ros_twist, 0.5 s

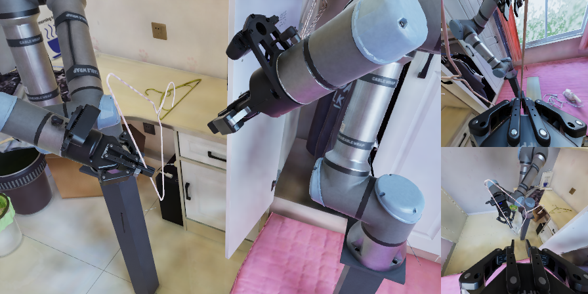R -242 -80 620, 12 70 -71, 99 -17 0, 30. L -255 81 451, 27 -86 -43, -96 -18 -24, 5. Camera -686 -273 974, 70 30 -65, 40 -92 0

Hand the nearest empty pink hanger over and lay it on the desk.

right_twist: {linear: {x: 0.000, y: -0.001, z: 0.004}, angular: {x: 0.00, y: 0.00, z: 0.00}}
right_gripper: {position: 0.030}
left_twist: {linear: {x: -0.001, y: 0.001, z: 0.005}, angular: {x: 0.00, y: 0.00, z: -0.01}}
left_gripper: {position: 0.000}
